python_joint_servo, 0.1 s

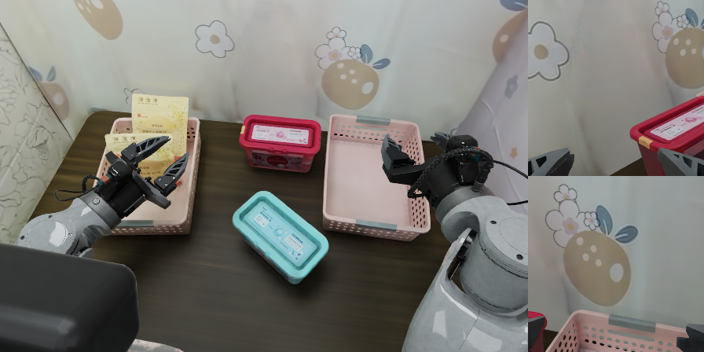R joints -95 -80 123 -128 2 48 47, 457 -302 249, 93 27 -26, 27 -96 -2, 79. L joints 118 -68 -89 -126 -5 4 -15, 419 127 181, 89 -46 -4, -45 -86 -22, 47. Camera 47 -128 703, 54 11 -83, 18 -98 -2
right.servo_j([-1.657, -1.396, 2.151, -2.240, 0.036, 0.844, 0.828])
right.gripper.move(0.079)
left.servo_j([2.053, -1.187, -1.558, -2.205, -0.094, 0.074, -0.270])
left.gripper.move(0.047)

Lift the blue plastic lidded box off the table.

left.servo_j([2.137, -1.162, -1.529, -2.211, -0.025, -0.023, -0.269])
left.gripper.move(0.044)
